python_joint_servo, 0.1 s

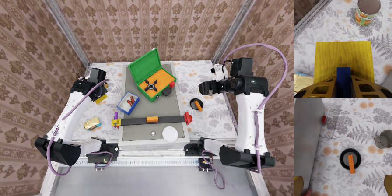R joints -10 70 90 -77 -12 -18, 270 -311 302, 56 12 -82, 22 -98 0, 93. L joints -16 72 75 -69 -28 -48, 283 319 231, 45 38 -81, 66 -76 1, 14. Camera -108 3 845, 50 3 -87, 0 -100 -3
right.servo_j([-0.175, 1.215, 1.570, -1.343, -0.210, -0.307])
right.gripper.move(0.093)
left.servo_j([-0.281, 1.255, 1.307, -1.196, -0.483, -0.838])
left.gripper.move(0.014)

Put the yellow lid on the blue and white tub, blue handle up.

left.servo_j([-0.370, 1.211, 1.483, -1.297, -0.399, -0.670])
left.gripper.move(0.000)
